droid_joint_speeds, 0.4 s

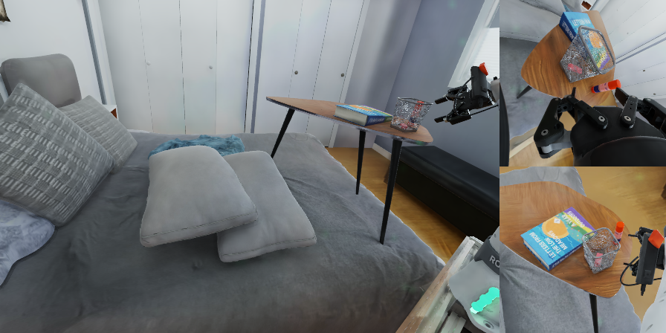R joints -44 9 -26 -119 73 124 15, 530 376 87, 1 82 -57, 65 43 63, 88. Camera -651 74 271, 57 69 -45, 79 -60 8

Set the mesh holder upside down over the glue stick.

[-0.02, -0.11, 0.00, -0.32, 0.49, 0.00, 0.16, 0.00]
